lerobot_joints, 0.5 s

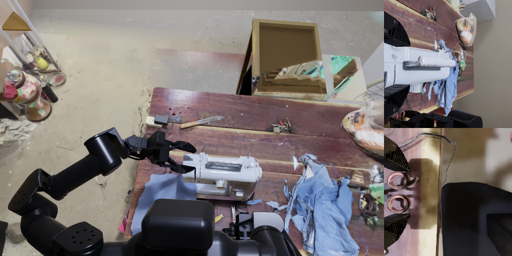R joints 32 -37 6 -131 72 -59 82, 120 -218 29, 0 0 -100, 6 100 0, 66. L joints -48 54 -52 -127 48 34 -40, 352 -35 330, -5 -89 -45, -100 8 -3, 60. Camera -17 -25 1315, 45 -1 -89, -1 -100 0
{"right_j1.pos": 31.9, "right_j2.pos": -36.8, "right_j3.pos": 6.1, "right_j4.pos": -130.7, "right_j5.pos": 72.2, "right_j6.pos": -59.2, "right_j7.pos": 82.1, "right_grip.pos": 62, "left_j1.pos": -48.2, "left_j2.pos": 53.5, "left_j3.pos": -52.4, "left_j4.pos": -126.6, "left_j5.pos": 48.2, "left_j6.pos": 33.9, "left_j7.pos": -39.9, "left_grip.pos": 57}

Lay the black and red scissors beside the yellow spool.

{"right_j1.pos": 30.7, "right_j2.pos": -36.9, "right_j3.pos": 8.0, "right_j4.pos": -129.6, "right_j5.pos": 73.8, "right_j6.pos": -59.2, "right_j7.pos": 80.9, "right_grip.pos": 53, "left_j1.pos": -48.2, "left_j2.pos": 53.5, "left_j3.pos": -52.4, "left_j4.pos": -126.6, "left_j5.pos": 48.2, "left_j6.pos": 33.9, "left_j7.pos": -39.9, "left_grip.pos": 57}
